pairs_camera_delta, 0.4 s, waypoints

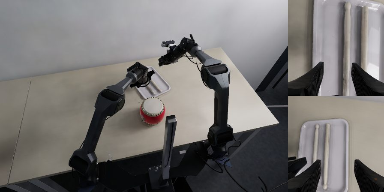R 125 -200 1115, -44 29 85, 82 -26 51, 54. L -8 -84 1137, 4 21 98, 84 -54 8, 45. Camera 895, 0 -63 -78

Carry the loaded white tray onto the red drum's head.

R: position x=+6 y=+34 z=+45 rotation rx=+1.7 ry=-0.6 rz=+3.6 grip=+1 | L: position x=-44 y=+1 z=-26 rotation rx=+0.8 ry=+5.8 rz=-4.9 grip=+6
